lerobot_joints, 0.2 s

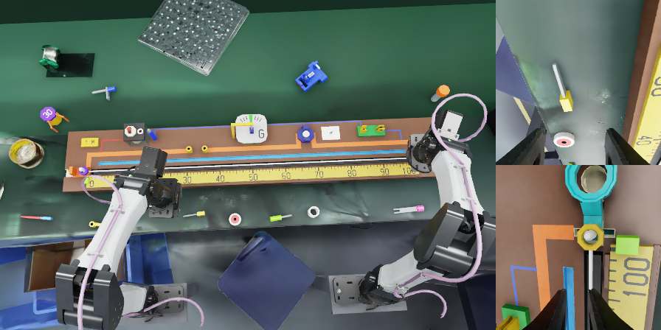R joints -23 106 73 -39 5 69, 371 -478 89, 26 -20 -95, -96 2 -27, 14. L joints -12 90 60 -58 13 -96, 257 215 100, -1 -23 -97, 99 -11 1, 37. Camera 81 24 1084, 27 -1 -96, -5 -100 0
{"right_j1.pos": -22.6, "right_j2.pos": 105.8, "right_j3.pos": 73.3, "right_j4.pos": -39.1, "right_j5.pos": 4.8, "right_j6.pos": 69.2, "right_grip.pos": 15, "left_j1.pos": -12.1, "left_j2.pos": 89.9, "left_j3.pos": 60.0, "left_j4.pos": -58.0, "left_j5.pos": 13.0, "left_j6.pos": -95.7, "left_grip.pos": 42}

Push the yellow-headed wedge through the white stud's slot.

{"right_j1.pos": -22.6, "right_j2.pos": 105.8, "right_j3.pos": 73.3, "right_j4.pos": -39.1, "right_j5.pos": 4.8, "right_j6.pos": 69.2, "right_grip.pos": 15, "left_j1.pos": -16.5, "left_j2.pos": 90.4, "left_j3.pos": 55.4, "left_j4.pos": -51.5, "left_j5.pos": 15.9, "left_j6.pos": -101.9, "left_grip.pos": 40}
